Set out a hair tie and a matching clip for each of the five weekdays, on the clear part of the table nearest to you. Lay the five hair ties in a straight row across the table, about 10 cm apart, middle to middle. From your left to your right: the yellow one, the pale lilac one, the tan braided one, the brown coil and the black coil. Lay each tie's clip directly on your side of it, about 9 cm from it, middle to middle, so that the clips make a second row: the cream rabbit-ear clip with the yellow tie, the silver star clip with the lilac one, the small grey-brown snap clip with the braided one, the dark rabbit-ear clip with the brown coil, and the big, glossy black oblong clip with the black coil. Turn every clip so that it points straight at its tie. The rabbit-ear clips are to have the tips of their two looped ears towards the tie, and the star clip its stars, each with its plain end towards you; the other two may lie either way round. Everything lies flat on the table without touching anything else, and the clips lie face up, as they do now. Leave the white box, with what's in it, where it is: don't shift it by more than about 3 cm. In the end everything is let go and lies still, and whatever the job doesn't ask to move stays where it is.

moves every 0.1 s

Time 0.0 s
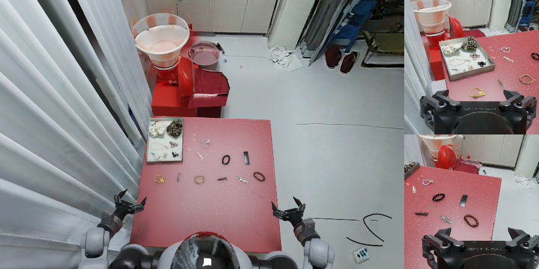C563 R587790317485559579598498520103e573750170 L418790323526559576595500467102e404740177

L501504503497505501468
L503508507495510502468
L503516515490521505476
L505524519485529508493e396467576
L503528524485533512500e396450599
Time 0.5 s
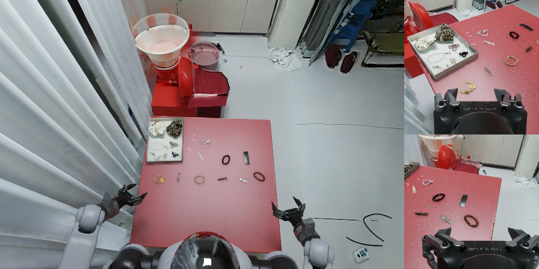C563 R587790317485559579598498520103e573750170 L422796329543573553577500436071e377731201

L504533521485535514500
L502532523487535516500
L500531524489534518500
L500531523491534519500
L497531523493535521500
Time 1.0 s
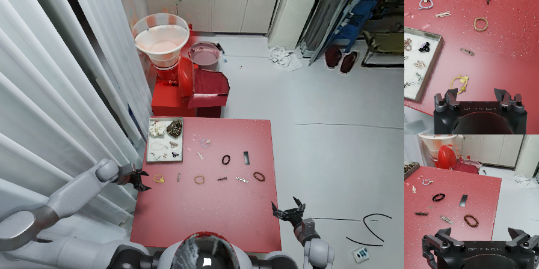C563 R587790317485559579598498520103e573750170 L427811340538592509522501402071e359692266

L498533524496536523500
L503531526499535521500e554482589
L505528525502534519500e550496567
L506526525504532517500
L505519518504523512500
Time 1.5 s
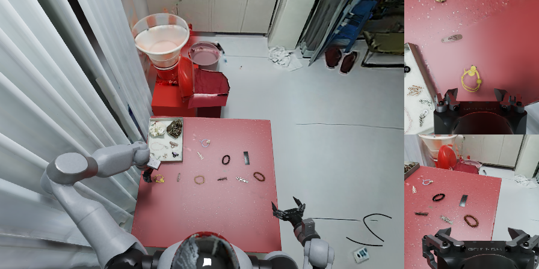C563 R587790317485559579598498520103e573750170 L428825352504600499461501408071e385680308

L503512511503515508500
L499506505502507504500
L500503501
hold
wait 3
L500507499
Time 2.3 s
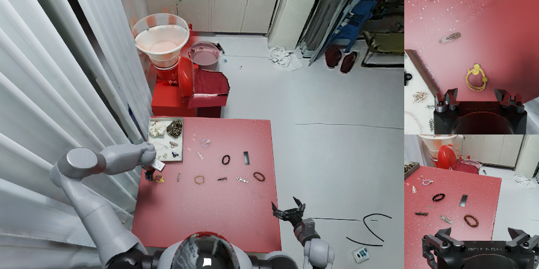C563 R587790317485559579598498520103e573750170 L429828354499600501452501412071e391681313

L500513498
L501523498
L502529499500499500500
L502524499
L501516501
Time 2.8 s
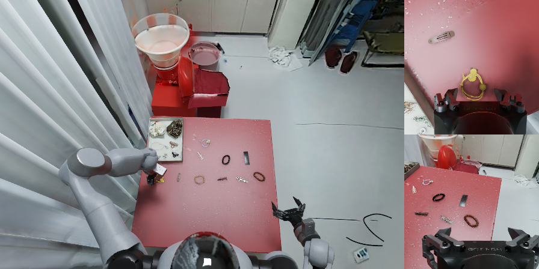C563 R587790317485559579598498520103e573750170 L429840352499600501453500412071e393687316

L502509503
L501505502
L501501503500500500460
L501501502500500500460
L500502499499500500460
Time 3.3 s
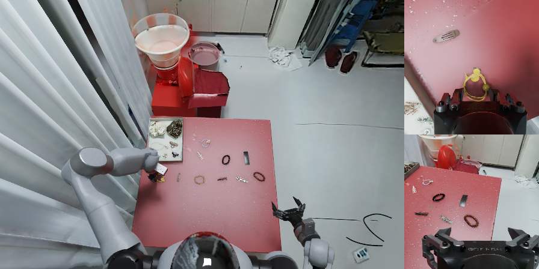C563 R587790317485559579598498520103e573750170 L430841354500600502453502412047e394688317

L498503495499500501460
L498494495499500501460
L498484495499500500460
L500478499
L501477501
